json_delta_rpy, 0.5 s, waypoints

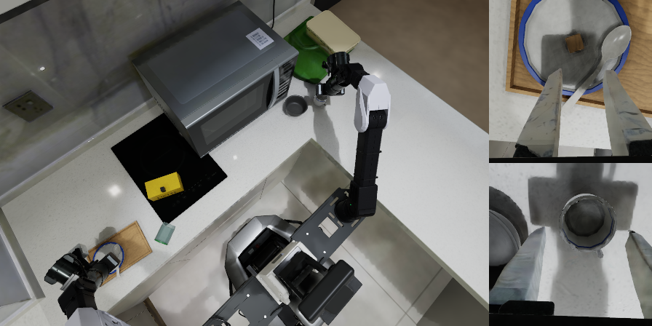R 409 -612 68, 28 -22 -93, -63 -78 -1, 68. L 440 450 60, 37 1 -93, 5 -100 1, 33. Camera 164 69 926, 26 -23 -94, -66 -75 0

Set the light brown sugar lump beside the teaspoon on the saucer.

{"right": {"position": {"x": 0.0, "y": 0.1, "z": -0.2}, "grip": 0.69}, "left": {"position": {"x": 7.2, "y": 4.1, "z": -1.6}, "rotation": {"roll": 0.6, "pitch": -2.7, "yaw": 17.2}}}
